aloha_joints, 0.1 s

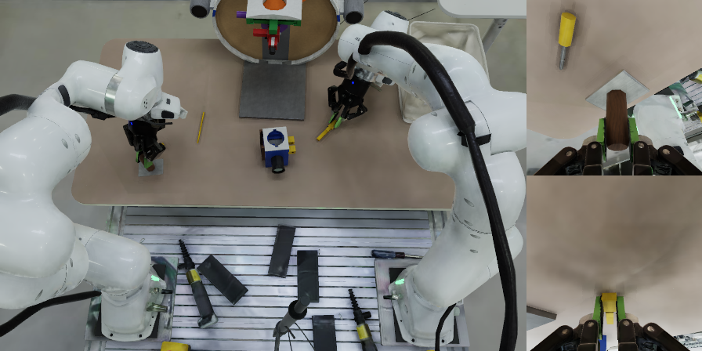R joints 35 18 -20 -115 34 109 38, 468 -173 19, -38 33 -86, -66 -75 0, 15. L joints -15 -24 1 -149 6 103 23, 289 362 98, -33 18 -93, -62 -78 8, 25. Camera -245 18 1165, 42 2 -91, 2 -100 -1
[-0.256, -0.422, 0.025, -2.592, 0.106, 1.789, 0.403, 0.28, 0.605, 0.312, -0.351, -2.013, 0.588, 1.904, 0.669, 0.17]

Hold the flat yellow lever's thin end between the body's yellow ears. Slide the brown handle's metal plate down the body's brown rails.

[-0.268, -0.344, 0.057, -2.488, 0.036, 1.747, 0.470, 0.00, 0.605, 0.312, -0.351, -2.013, 0.588, 1.904, 0.669, 0.00]
